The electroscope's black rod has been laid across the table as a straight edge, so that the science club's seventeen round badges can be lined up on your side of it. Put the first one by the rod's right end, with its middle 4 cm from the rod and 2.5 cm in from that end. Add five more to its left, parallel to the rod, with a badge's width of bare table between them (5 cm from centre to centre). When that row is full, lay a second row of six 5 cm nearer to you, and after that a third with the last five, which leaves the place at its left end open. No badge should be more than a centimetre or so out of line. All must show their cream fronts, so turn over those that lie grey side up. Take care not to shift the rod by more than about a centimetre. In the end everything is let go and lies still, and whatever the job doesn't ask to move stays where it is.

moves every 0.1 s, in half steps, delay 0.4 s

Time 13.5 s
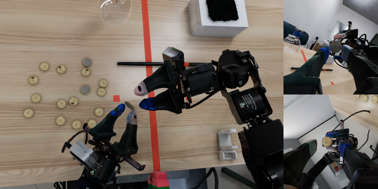C572 R528624273409530471540584463041e594605237 L526623270532458585567447448024e495603196

R487500483
R491500485
R493502485
R493504485
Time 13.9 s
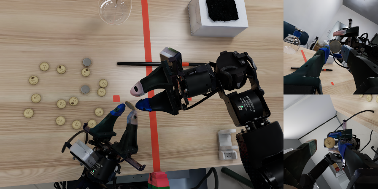C572 R526623272409529472538585463041e593605236 L526623270532458585567447448024e495603196

R493502487500498500485
R497502492500498500485
R498502494500498498477
R498502496500498500485
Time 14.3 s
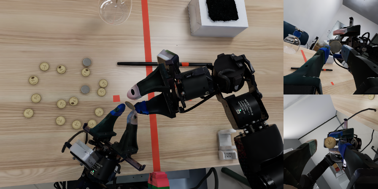C572 R524623270409529472538585463041e592606235 L526623270532458585567447448024e495603196

R498500496500498500489
R498500494500498500489
R498500494500498500489
R498500494
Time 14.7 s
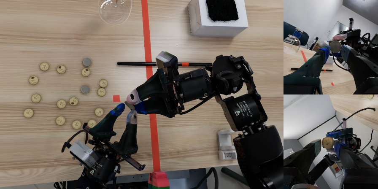C572 R524623270409530471539584463024e592606234 L526622270532457585567447448024e495603196

R498500494
R498500494
R498500494
R498500494
R498500496
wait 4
L500500500500502500516
L500500498500502500516
L498498498500500500511
L490496497
R505500506 L485496493
R509500511 L481494488
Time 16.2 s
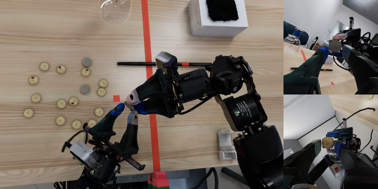C572 R524623270409530471540584464024e592606234 L526623270533458585567448448032e495603196

R521510516504502494490 L475500488498498504500e474486500
R530514523511502491490 L471506492493500509500e466482499
R546526530517502483490 L464514495487504517500
R555530535524504478490 L460520499482504523500
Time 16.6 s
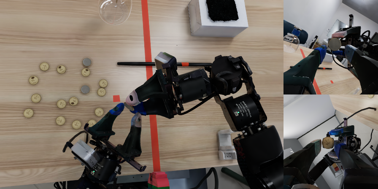C572 R523623269409530470540584464024e592606235 L527623270534459585567447448038e495603195

R562536533528504474490 L456524498480506526500
R562536533530502474490 L454524502478506528500
R562540531528502472490 L455524504477506530500
R562540529528504472490 L455524506477506530500e449456512
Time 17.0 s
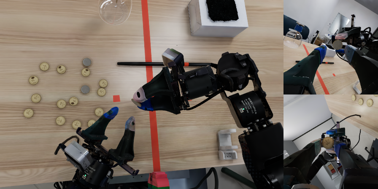C572 R529627272412538473545584470024e595605236 L524626268540469586569449449038e489599195

R562538529530504472490 L457524507477506530500e452456518
R562540525528502472490 L461522507477510530500
R562540525528502472490 L459518513480508528500
R562540527528502472490e541490493 L459518513479508530500
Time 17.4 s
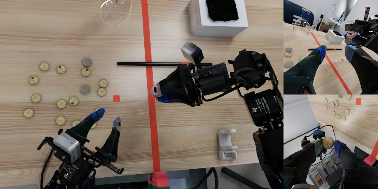C572 R541634279420557483559579485024e602604236 L517633268549493587576455453038e481593194

R562540525528502472490e541490491 L461518513481508531500
R564540525528502472490 L461516515482508529500
R562538525528502472490 L461518517480508528500
R562538525528502472490 L460516519480508528500
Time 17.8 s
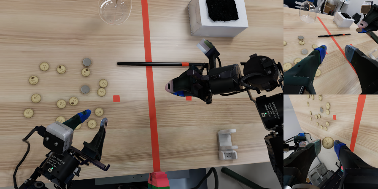C572 R552642284432573498573568500024e608604234 L511641268554521582581463455038e474586197

R562538525528502472490 L462514519482506529500
R562538523526502474490 L462514519482506529500
R562538523526502474490 L466516517482508529500
R564538525528502472490 L466516519482508529500
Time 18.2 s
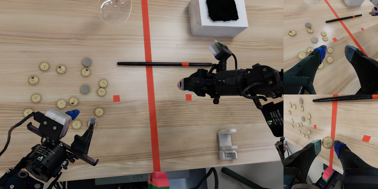C572 R564650290447583515585552511024e614603232 L505647269553546571585472455038e470581200

R566542521526502472490 L468516522482508527500
R565542521526502472490 L466516521482508527500
R561542521524502474490 L468516524482508527500
R555542520522502478490 L474518524482508527500
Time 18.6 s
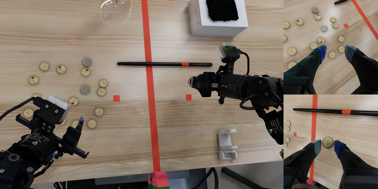C572 R575657295462587533593533519024e617602229 L498654269545568557587483453038e469579203

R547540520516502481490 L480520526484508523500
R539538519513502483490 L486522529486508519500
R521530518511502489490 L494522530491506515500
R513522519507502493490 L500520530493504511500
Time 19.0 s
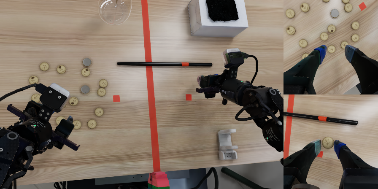C572 R587664301478584550597512522024e618602228 L491660270531586540586493449038e469580208

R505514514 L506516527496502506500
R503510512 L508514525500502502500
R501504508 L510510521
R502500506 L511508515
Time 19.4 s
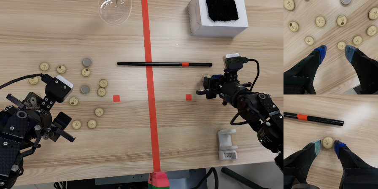C572 R594672303487581557598501521024e616603229 L486665272518594527584500445038e472585214

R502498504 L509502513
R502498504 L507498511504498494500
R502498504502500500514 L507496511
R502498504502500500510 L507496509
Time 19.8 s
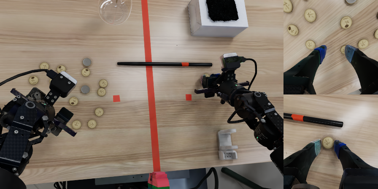C572 R594674305488581557598500520024e614603231 L486669274515596524583501444038e474588217

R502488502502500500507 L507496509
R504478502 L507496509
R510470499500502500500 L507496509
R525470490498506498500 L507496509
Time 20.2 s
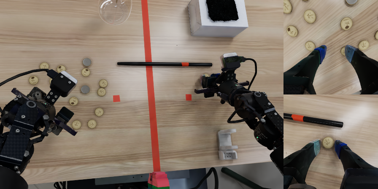C572 R594674305488581557598500521030e614603230 L486669274515596524583501444038e475589218

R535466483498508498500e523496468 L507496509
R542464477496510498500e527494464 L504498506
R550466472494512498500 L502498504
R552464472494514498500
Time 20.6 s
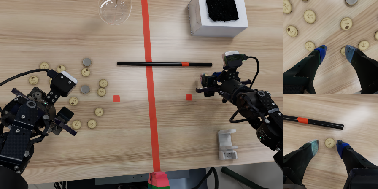C572 R594670305488581557598500521033e616602229 L486669274515596525583501444038e475589218

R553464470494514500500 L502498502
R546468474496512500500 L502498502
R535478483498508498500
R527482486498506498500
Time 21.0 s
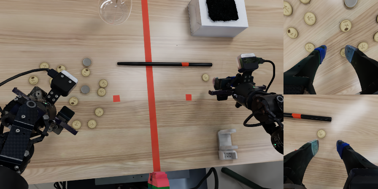C572 R601664300493584554599500514033e622601223 L487669275516595525583501444038e475589218

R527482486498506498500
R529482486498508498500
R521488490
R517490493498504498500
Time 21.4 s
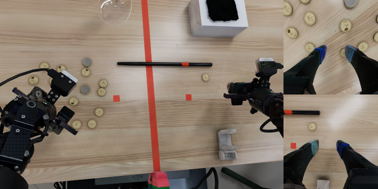C572 R608659295496586552600500507033e627598218 L487669275516595525583501444038e475589218

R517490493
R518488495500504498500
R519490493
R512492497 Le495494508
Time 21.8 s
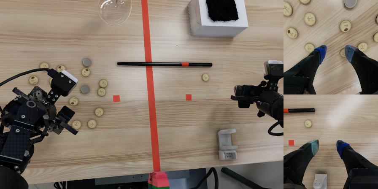C572 R612657292498587550600500503033e629596216 L487669275517595526583501444038e475589218

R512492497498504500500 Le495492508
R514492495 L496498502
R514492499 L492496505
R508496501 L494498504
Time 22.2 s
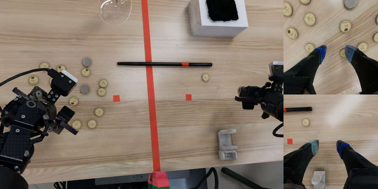C572 R614655291499587550600500502033e630595215 L488669275517595526583500444038e475589218

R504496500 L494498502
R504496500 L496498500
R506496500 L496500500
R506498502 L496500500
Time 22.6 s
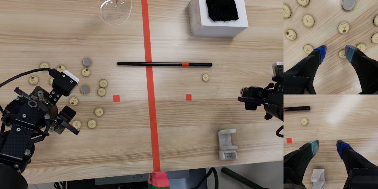C572 R615655290500587549600500500033e631594214 L488669275518595526583500444038e474588219

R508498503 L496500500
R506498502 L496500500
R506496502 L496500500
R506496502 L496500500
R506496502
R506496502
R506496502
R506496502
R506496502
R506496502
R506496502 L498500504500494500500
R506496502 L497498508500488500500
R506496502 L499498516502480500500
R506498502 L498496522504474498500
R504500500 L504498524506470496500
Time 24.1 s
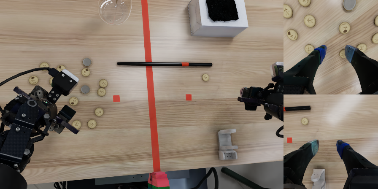C572 R615654290500588548600500500033e631594214 L488669276517595526583500445038e474588219

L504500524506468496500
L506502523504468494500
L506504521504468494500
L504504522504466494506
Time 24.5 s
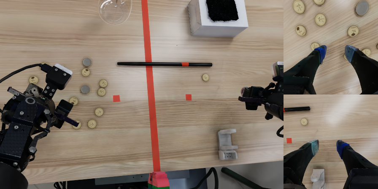C572 R616654290500587549600500500033e631594214 L485668279511595530591503458038e475588219

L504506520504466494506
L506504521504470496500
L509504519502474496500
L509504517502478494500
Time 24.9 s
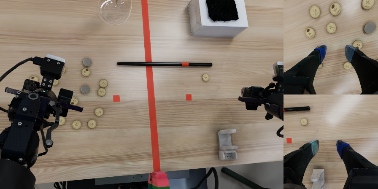C572 R616654290500587549600500500033e631594214 L483668284504593537598504481039e477591220

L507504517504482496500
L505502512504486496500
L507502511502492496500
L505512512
